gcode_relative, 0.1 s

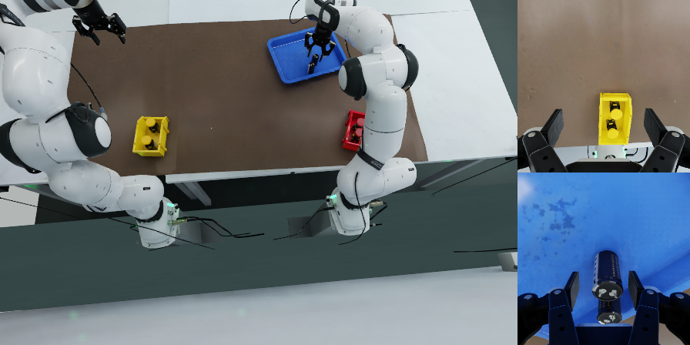R 646 -330 47, -26 15 -96, -51 -86 0, 56. L 514 450 340, -4 -4 -100, -4 -100 4, 87. Camera -243 -16 1138, 30 -2 -95, -6 -100 0

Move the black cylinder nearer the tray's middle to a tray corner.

T1 G91 G1 X-0.1 Y-0.1 Z0.5 A0.0 B0.0 C0.0 S55.9
